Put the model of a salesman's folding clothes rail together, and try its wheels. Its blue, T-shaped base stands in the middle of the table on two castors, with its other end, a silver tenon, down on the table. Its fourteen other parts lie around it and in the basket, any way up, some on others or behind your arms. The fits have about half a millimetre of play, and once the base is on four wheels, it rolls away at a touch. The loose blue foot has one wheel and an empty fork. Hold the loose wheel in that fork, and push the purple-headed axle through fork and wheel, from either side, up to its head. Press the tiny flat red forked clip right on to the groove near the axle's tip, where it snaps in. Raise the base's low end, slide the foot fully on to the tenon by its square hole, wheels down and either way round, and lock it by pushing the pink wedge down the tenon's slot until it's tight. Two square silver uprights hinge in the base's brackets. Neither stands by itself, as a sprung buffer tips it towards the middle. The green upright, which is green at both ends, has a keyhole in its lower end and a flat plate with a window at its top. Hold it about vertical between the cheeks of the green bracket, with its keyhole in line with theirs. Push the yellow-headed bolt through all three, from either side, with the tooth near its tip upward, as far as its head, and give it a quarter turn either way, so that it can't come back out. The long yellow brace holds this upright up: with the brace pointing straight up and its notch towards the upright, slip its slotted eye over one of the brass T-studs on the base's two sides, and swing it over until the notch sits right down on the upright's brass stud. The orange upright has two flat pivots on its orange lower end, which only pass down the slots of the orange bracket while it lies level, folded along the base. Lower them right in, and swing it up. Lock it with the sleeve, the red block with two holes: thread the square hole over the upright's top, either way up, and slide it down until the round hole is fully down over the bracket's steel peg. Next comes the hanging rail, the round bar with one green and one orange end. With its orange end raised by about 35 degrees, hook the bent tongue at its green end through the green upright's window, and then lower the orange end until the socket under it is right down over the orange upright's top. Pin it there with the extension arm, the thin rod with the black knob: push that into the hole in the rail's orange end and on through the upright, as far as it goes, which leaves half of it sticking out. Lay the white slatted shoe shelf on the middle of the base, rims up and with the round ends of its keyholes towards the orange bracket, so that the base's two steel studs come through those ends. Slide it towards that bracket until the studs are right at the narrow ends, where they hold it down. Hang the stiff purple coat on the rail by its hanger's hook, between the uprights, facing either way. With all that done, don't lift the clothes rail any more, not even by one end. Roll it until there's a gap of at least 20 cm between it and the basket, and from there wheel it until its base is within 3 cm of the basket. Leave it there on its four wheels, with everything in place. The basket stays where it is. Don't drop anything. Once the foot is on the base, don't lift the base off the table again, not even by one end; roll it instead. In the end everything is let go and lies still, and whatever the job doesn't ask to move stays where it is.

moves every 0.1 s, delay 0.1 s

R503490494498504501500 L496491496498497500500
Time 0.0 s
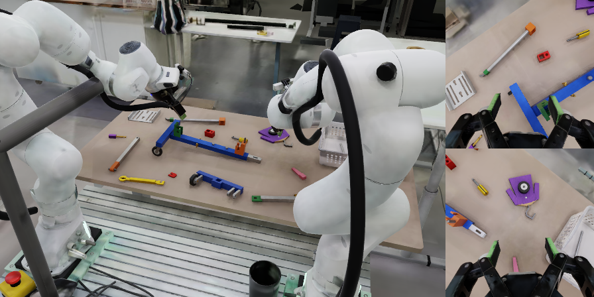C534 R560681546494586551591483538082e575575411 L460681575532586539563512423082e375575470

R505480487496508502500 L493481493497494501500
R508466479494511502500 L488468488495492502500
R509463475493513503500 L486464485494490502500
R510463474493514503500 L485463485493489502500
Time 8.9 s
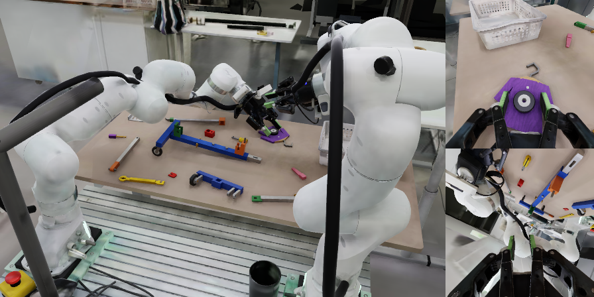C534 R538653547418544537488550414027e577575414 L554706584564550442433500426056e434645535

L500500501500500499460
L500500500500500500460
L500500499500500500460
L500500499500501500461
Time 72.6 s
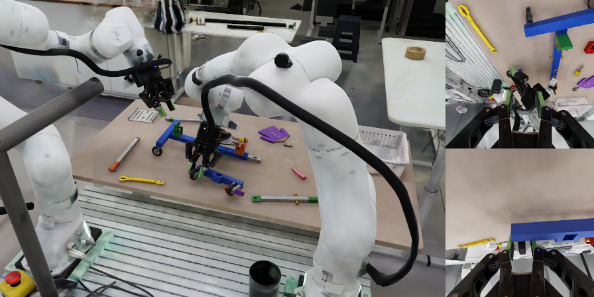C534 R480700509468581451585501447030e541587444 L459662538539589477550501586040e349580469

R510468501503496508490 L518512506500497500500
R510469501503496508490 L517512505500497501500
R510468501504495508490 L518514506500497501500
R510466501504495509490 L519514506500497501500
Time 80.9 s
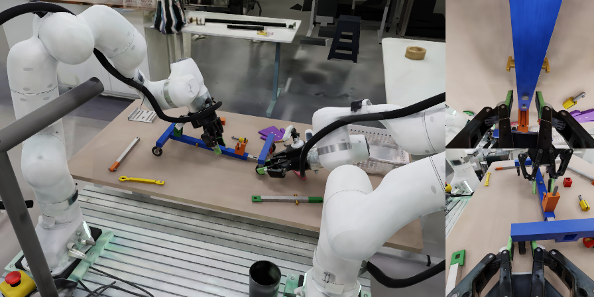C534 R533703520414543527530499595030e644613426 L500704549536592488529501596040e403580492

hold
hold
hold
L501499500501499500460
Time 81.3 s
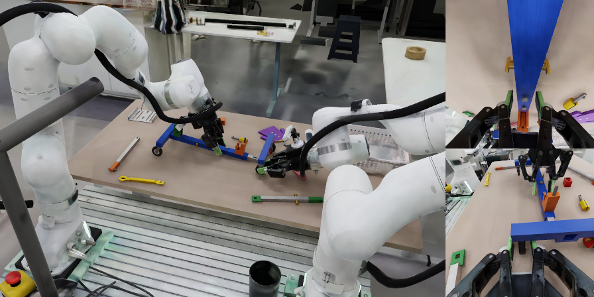C534 R533703520414543527530499595030e644613426 L501705549537592488529501596040e404580492

L500499500501499500460
L499500499501500501463
L498500500500500501472
L499500500500500500475
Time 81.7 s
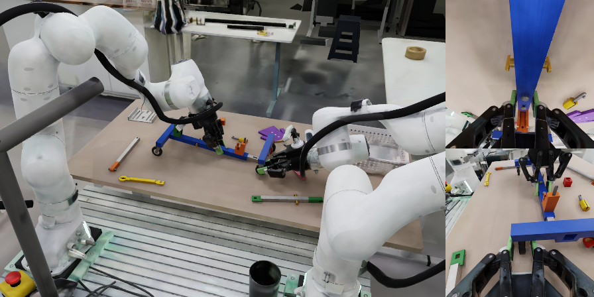C534 R533703520414543527530499595030e644613426 L501705549536592489529500596025e404580492

L500500500500500500475
L500500500500500500475
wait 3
L500494500499500498490
L500489500499500495490
L500485500498500493490
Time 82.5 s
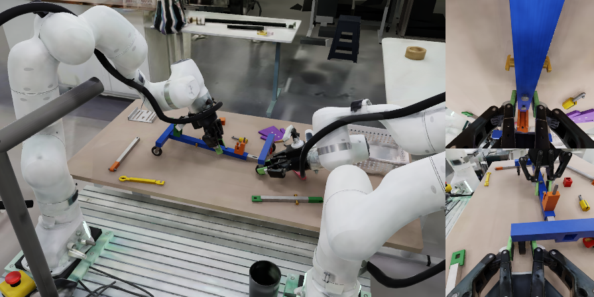C534 R533703520414543527530499595030e644613426 L501704549538592488529500596025e403580492

L499485500498500493490
L499486501498500493490
L500485501498500493490
L500491500499500496490
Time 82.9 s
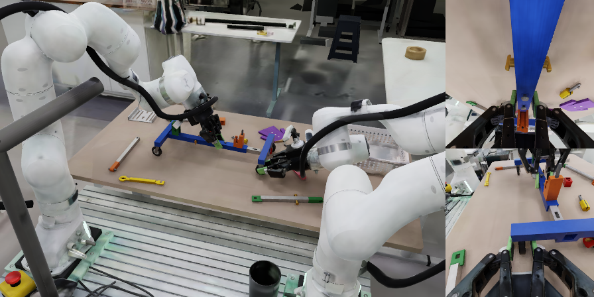C534 R533703520414543527530499595030e644613426 L500699549546588486528500596025e399578491

L500496500
L502499500
L501499501
L501499501
L501499501
L501499501
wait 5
R497500501
R495501501
R493501502
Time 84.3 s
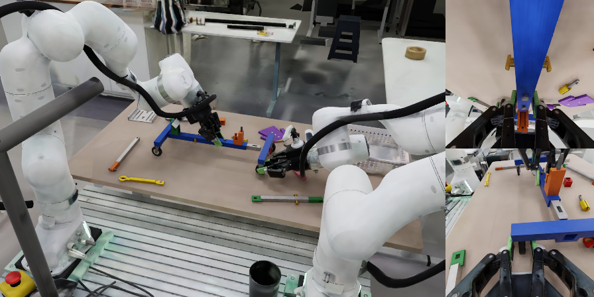C534 R533703520414544527530499595030e644613426 L500697549548586486528500596025e398578490

R492501504
R495500504
R495501503
R494500502
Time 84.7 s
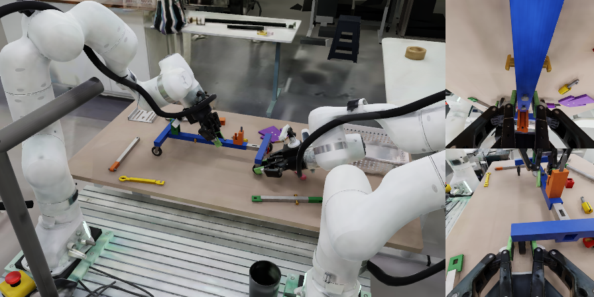C534 R531703521414544527530499595030e645614429 L500697549548586486528500596025e398578490

R494501502
R493501503
R492501503
R493501502
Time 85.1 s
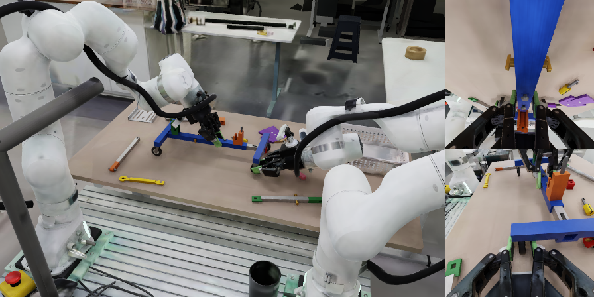C534 R529703522414544527530499595030e645615431 L500697549548587486528500596025e398578490

R493501502
R493501502
R493501502
R493501502
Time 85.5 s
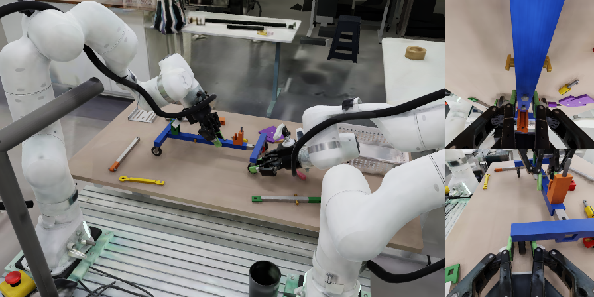C534 R526703522414544527530499595030e645617434 L500697549548587486528500596025e398578490

R493501502e498501510
R494501502e498501509
R492501502
R492501502
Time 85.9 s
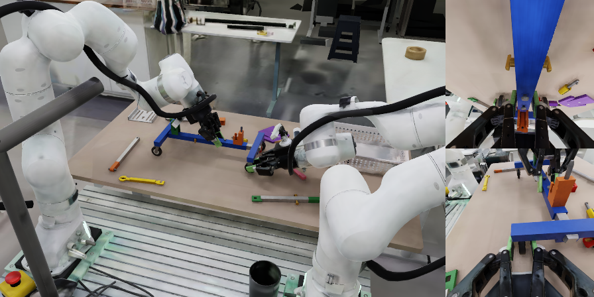C534 R524703523414543527530499595030e645617437 L500697549548587486528500596025e398578490

R493501502
R493501502
R493501502
R494501502
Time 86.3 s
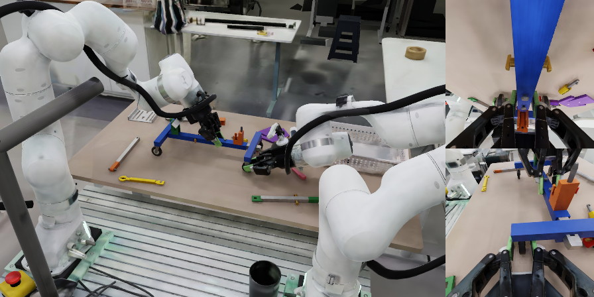C534 R522703524414544527530499595030e645619440 L500697549548586486528500596025e398578490

R493502502
R493502502
R493501502
R496501501
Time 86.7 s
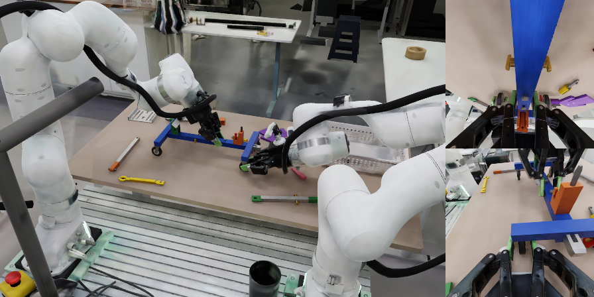C534 R519703525414544527530499595030e645620443 L500697549548586486528500596025e398578490

R498501500
R498501499
R498501499
R498501499
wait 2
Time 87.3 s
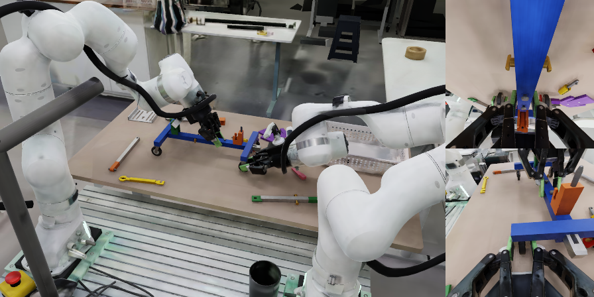C534 R519703525414544527530499595030e645621443 L500697550548587486528500596025e398578490

hold
hold
hold
R499500500500499500514
R499500500500499500506
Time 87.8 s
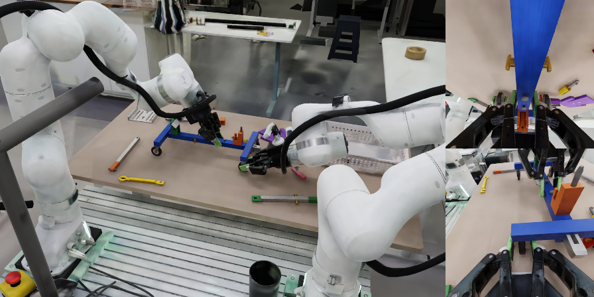C534 R519703525414544527530499595030e645621444 L500697549548587486528500596025e398578490

R499500500500499500506
R502501501
R503501501 L500501501501499501490
L499504501501499502490
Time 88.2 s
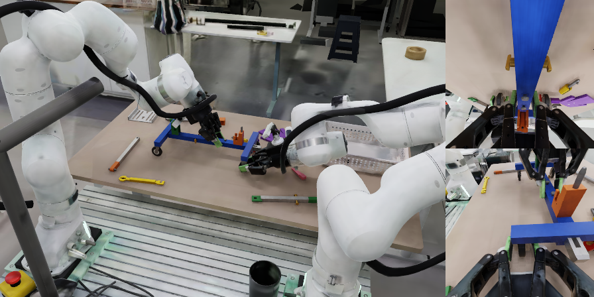C534 R518703525414544527529499596036e644621444 L500697549548587486528500596025e398578490

L499504501
L499502500
hold
hold
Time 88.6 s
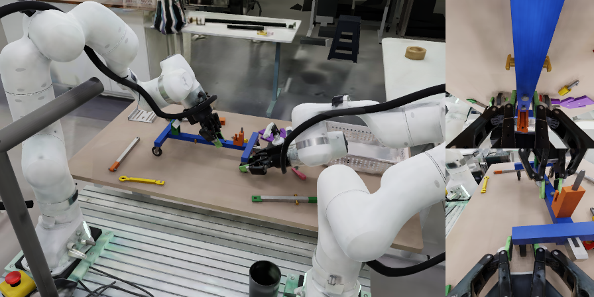C534 R519703525414544527529499596036e644620444 L500698549547587487528500596025e398578490

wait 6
L500501500500500500514
L500501500500500500514
L500501500500500500514
L499501499500501501508
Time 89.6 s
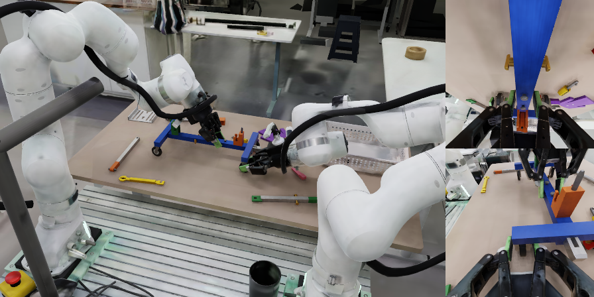C534 R519703525414544527529499596036e644620443 L500698550547587487527500596036e398578490

R510495496 L494490500
R520491493 L490479502
R529489491497505497500 L495473493502506503500
R529491490494508494500 L503477483504512506500
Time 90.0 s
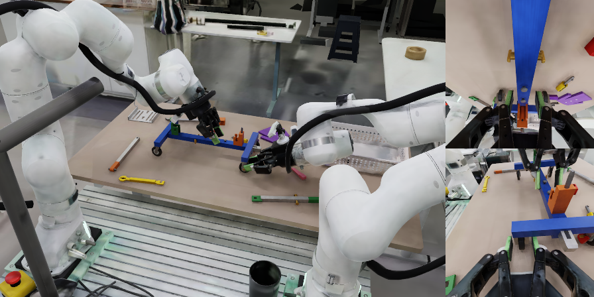C534 R524701524415544528531500595036e643615437 L498692550546588487530499595040e395577489

R524494491493510490500 L515483477505514507500
R523496494492511489500 L516485479505514507500
R523496495491512489500 L514487480504513508500
R524497493491512490500 L516486479505513508500
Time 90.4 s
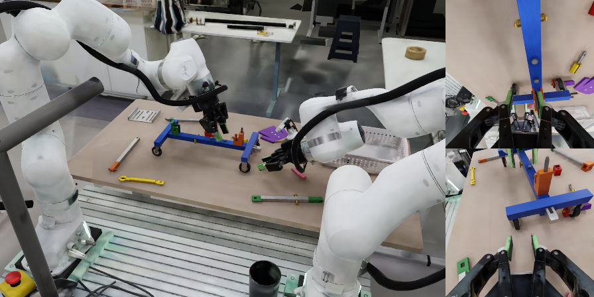C534 R536699521426559534545505589036e633599423 L503685541534593485549496587040e392576487

R524497493491511490500 L517487479505514507500
R524496493492511490500 L516487479505514507500
R524496494492512489500 L515486480505514507500
R525497493492512489500e444478468 L516485479505514507500
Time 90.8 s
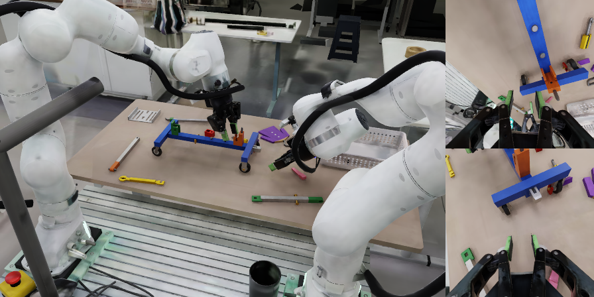C534 R546699519442573537561508579036e613585411 L510679531522597486567496574040e396577486

R524497493491511489500e446484471 L516486478505513507500
R525496494491511490500 L515487480505513508500
R525495495492512489500 L514488483505512507500
R524496495492511489500 L512489485504510506500
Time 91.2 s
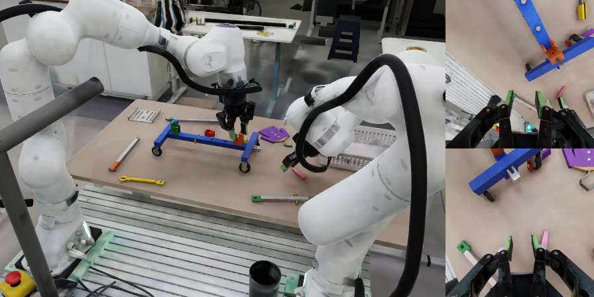C534 R557698517461585535575507566036e594579401 L516673522509599491581498559040e401578485

R513496496495506493500 L507495492502506503500
R511495498496505495500 L502499498
R512496499497506495500 L499501502
R515497498496506494500
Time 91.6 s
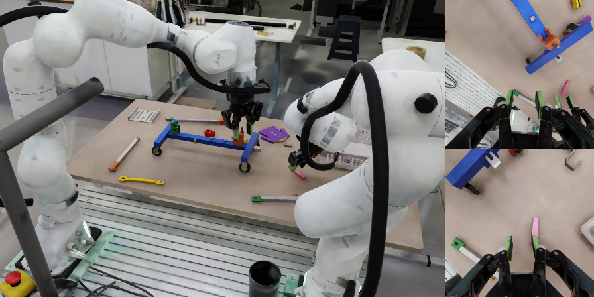C534 R564698515474592530582505557036e584578396 L518671519505600493585500553040e404579485

R510496499498505496500
R507496499498504496500
R506496499498503496500
R507496500498503497500
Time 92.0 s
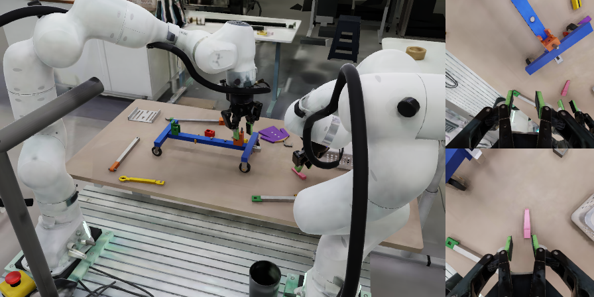C534 R568697514482594527586502550036e578578395 L518671519505600493585500553040e404579485

R508496500499503497500
R507497499499503497500e486501498
R503497500499502498500e488501498
R501497501
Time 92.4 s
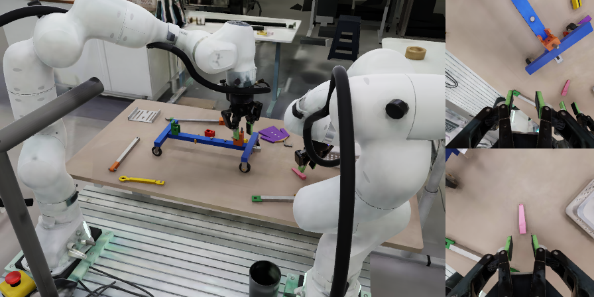C534 R571697513487596525589500546036e575578394 L518671519505600493585500553040e404579485

R499497502
R499498502
R499498502
R499498502
R499499502
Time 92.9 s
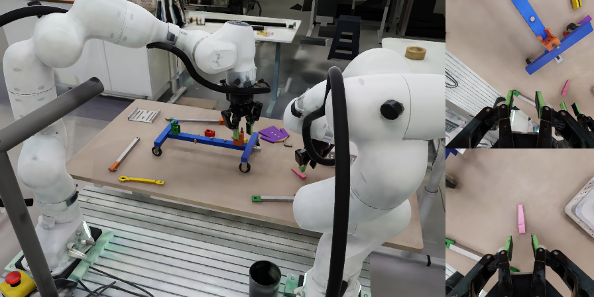C534 R571697513487596524589500546036e573578394 L518671519505600493585500553040e404579485

hold
hold
hold
R499509502
R498517503
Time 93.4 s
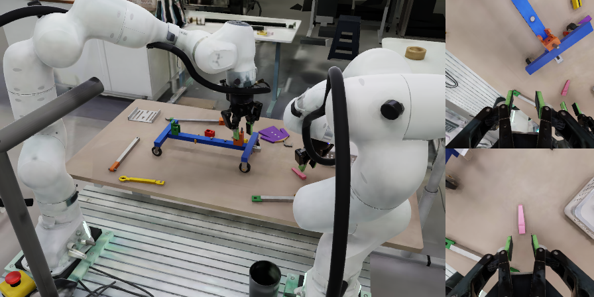C534 R571697513487596525589500546036e574578395 L518671519505600493585500553040e404579485

R499516503
R499511503
R499508503
R498511503
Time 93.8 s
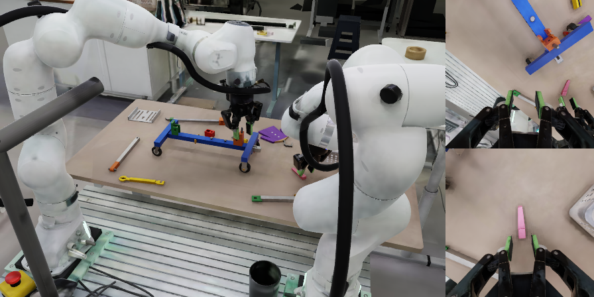C534 R570702514487596525589500546036e574577401 L518671519505600493585500553040e404579485

R499511503
R499506502
R500504502
R500506502
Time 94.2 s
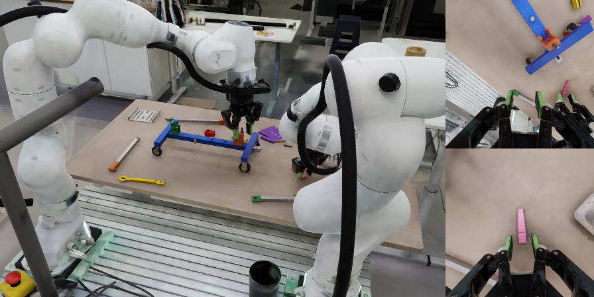C534 R570706515487596525589500546036e575576406 L518671519505600493585500553040e404579485

R499507502
R498506502
R499502502
hold
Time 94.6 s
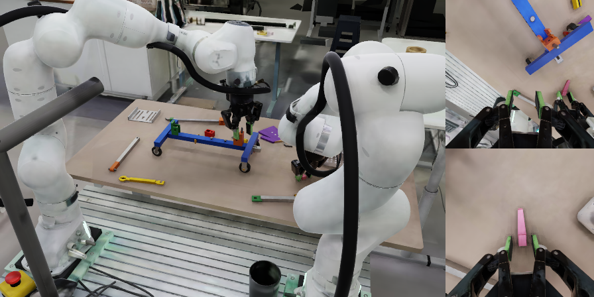C534 R570708516487596525589500546036e575575409 L518671519505600493585500553040e404579485

hold
hold
hold
R500500500500500499464
R500500500500500499464
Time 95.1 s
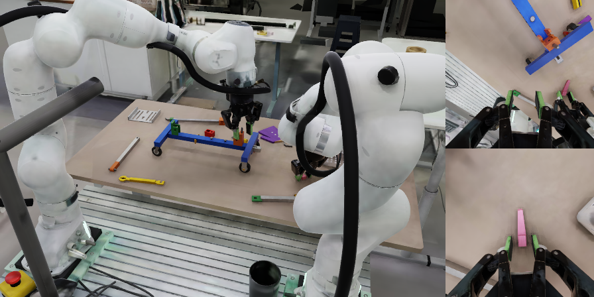C534 R570708516487596525589500546035e575575410 L518671519505600493585500553040e404579485

R500500500500501499467
R501501500500501500476
R501501500500500500484
R500501500500500500484
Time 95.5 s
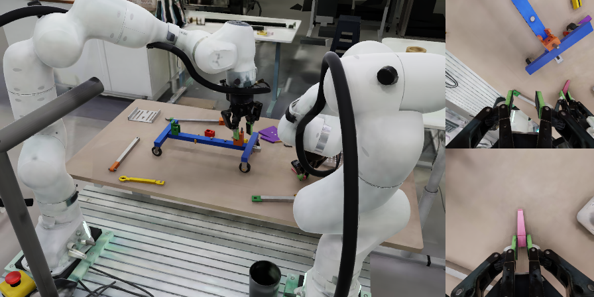C534 R570708516487596525589500546016e575575409 L518671519505600493585500553040e404579485

R500501500500500500484
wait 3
R500488499
R500475499499501500490
R493470503491503500490
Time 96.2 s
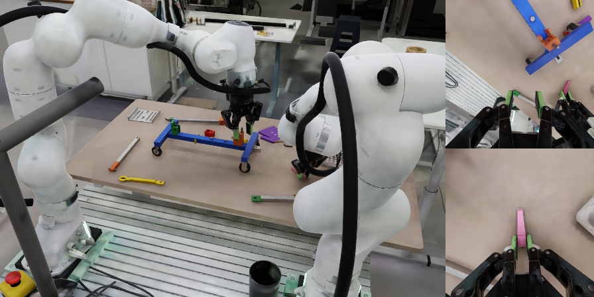C534 R570706516487596525589500546016e575575409 L518671519505600493585500553040e404579485

R487476506484505499490
R484484513480506498490
R485486514481507498490
R485485511481507499490
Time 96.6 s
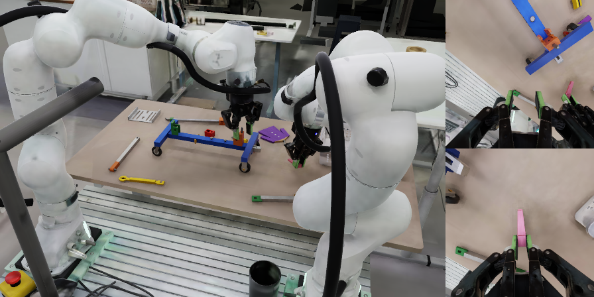C534 R564697519490599504592508538016e572575411 L518671519505600493585500553040e404579485

R485484511482507499490
R485485512481506499490
R485485512481506498490
R484484512481506498490
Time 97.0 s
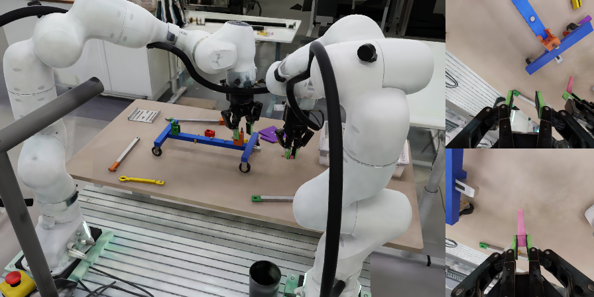C534 R557692523490597478596516525016e572576429 L518671519505600493585500553040e404579485

R485483512482506499490
R484483512482507499490
R484483512481507499490
R483483512481506499490
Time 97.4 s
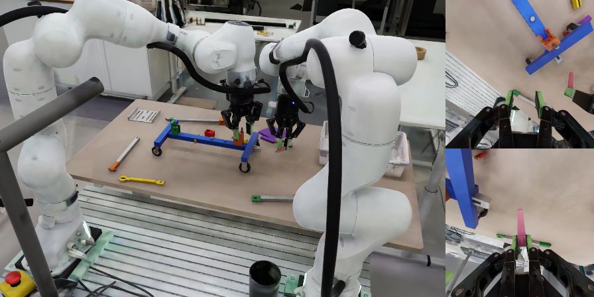C534 R551687527488588454598519510016e574581449 L518671519505600493585500553040e404579485

R483482513481506499490
R483482512482506499490
R482482512482507500490
R483482512482507500490
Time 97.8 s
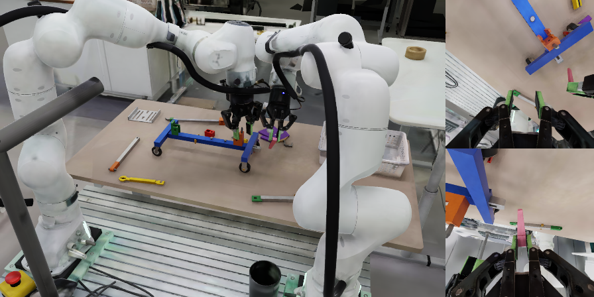C534 R544681531484572433598518496016e575592468 L518671519505600493585500553040e404579485

R484481513481506499490
R483481514481506499490
R482481514482506499490
R485483512483506500490
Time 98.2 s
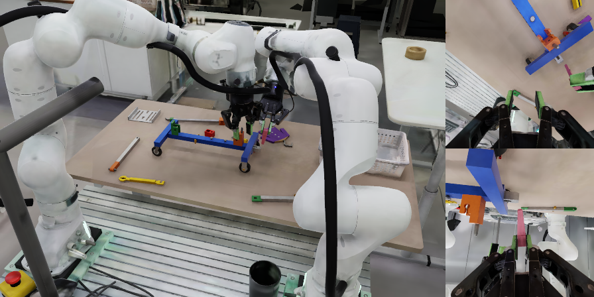C534 R537676536477552418597513482016e575608484 L518671519505600493585500553040e404579485

R487486510486505500490
R490490508490504499490
R495496504495501499490
R498500501
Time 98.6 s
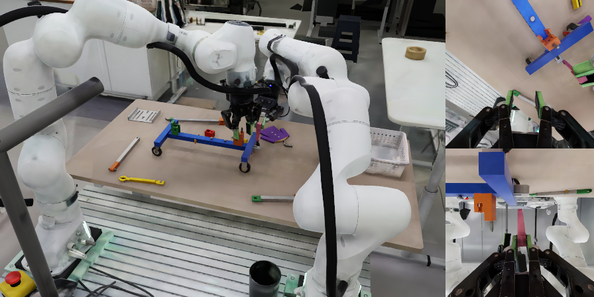C534 R532673539472536411596508473016e574625494 L518671519505600493585500553040e404579485

R499504500
R499504501500500500490
R500504500
R500504500499501500490
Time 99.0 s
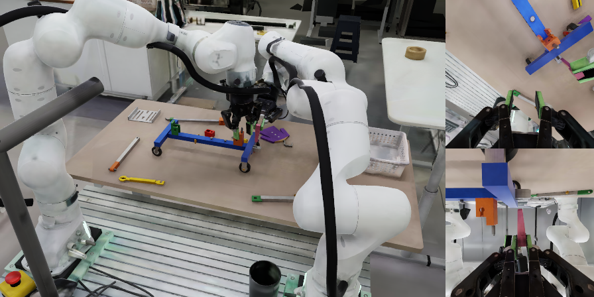C534 R532675540472535411596508473016e574627495 L518671519505600493585500553040e404579485

R500503500
hold
R499497500
R500495500
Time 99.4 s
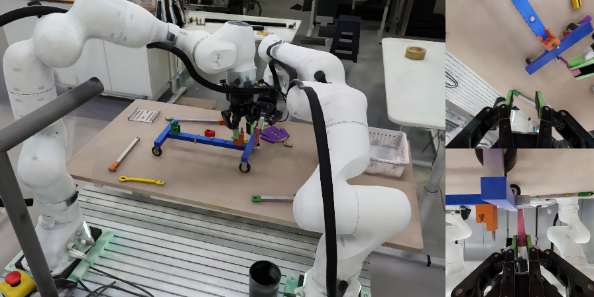C534 R532677540471534411596507472016e574628495 L518671519505600493585500553040e404579485

R500495500
R500497500
hold
hold
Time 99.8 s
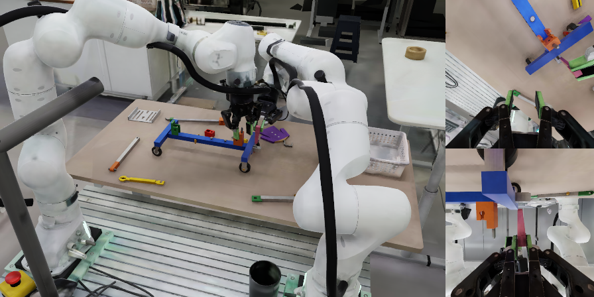C534 R532676540471534411596507472016e574628495 L518671519505600493585500553040e404579485

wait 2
R500502500
R499504499
R499507499
R499508500
R500508500
R501508500
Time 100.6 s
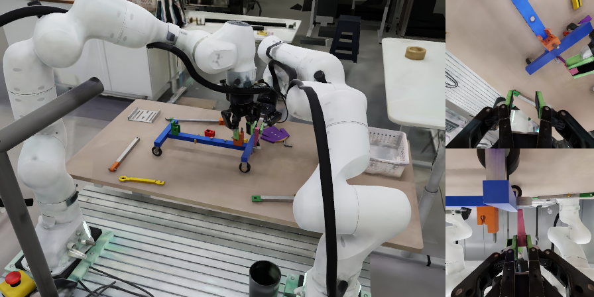C534 R531678540471534411596507472016e574628495 L518671519505600493585500553040e404579485

R501508500
R500508500
R500508501
R500508500
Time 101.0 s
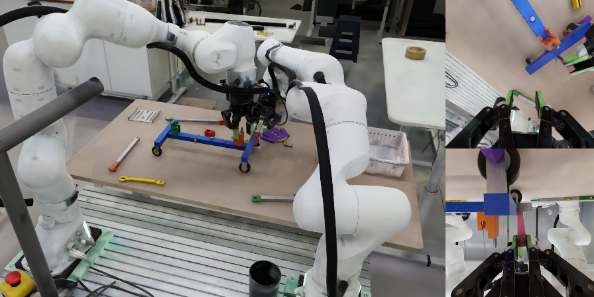C534 R531681540471534411596507472016e574629495 L518671519505600493585500553040e404579485

R501508500
R501508500
R500508500
R500508500
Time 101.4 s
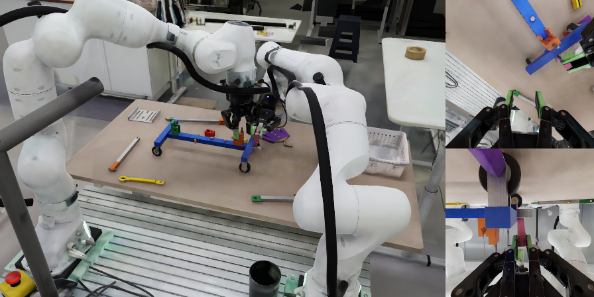C534 R531684540471534411596507472016e574630496 L518671519505600493585500553040e404579485

R500508500
R501508500
R500508500
R500508500
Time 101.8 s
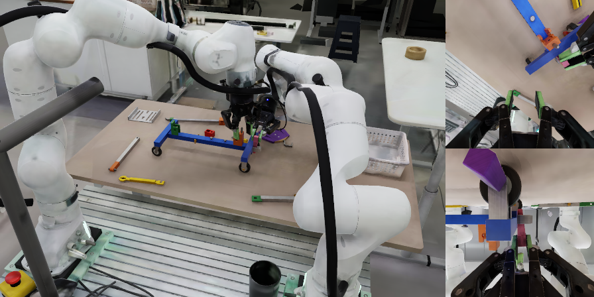C534 R531687540471534411596507472016e573631496 L518671519505600493585500553040e404579485

R500508500
R501509501
R501509501
R500511501
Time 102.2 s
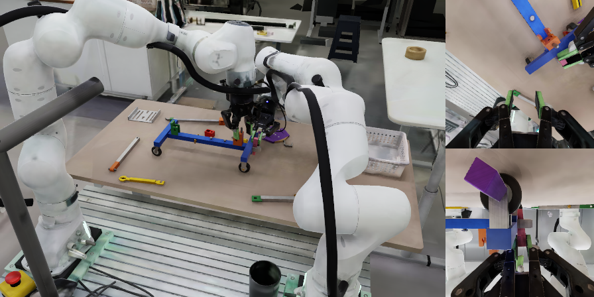C534 R531688540471534411596508472016e573632496 L518671519505600493585500553040e404579485

R500511501
R500511501
R500511501
R500511501
R500511501
R500511501
R500511501
R500511501
R500510501501499500514
R500510501501499500514
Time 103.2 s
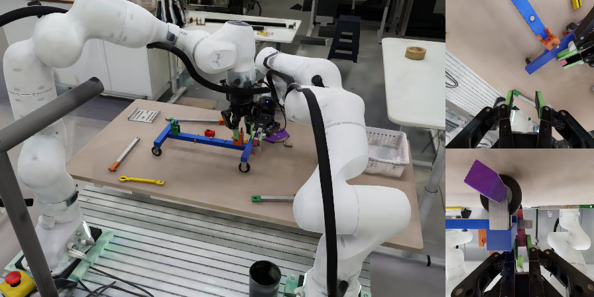C534 R531688540471533410596508472016e573632497 L518671519505600493585500553040e404579485

R500510501501499500514
R501505500500500500507
R501503501 L494499503503503504500
R501503501 L488497505506507508500
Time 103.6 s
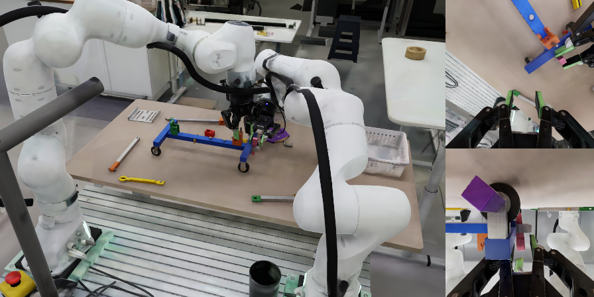C534 R530690540471533410596508472030e573633497 L518671519504600493586500552040e404579485

R500503501 L484495507509509512500
R500503501 L484495507510510513500
R500503501 L483496508511511513500
R500503501 L483495508511511513500
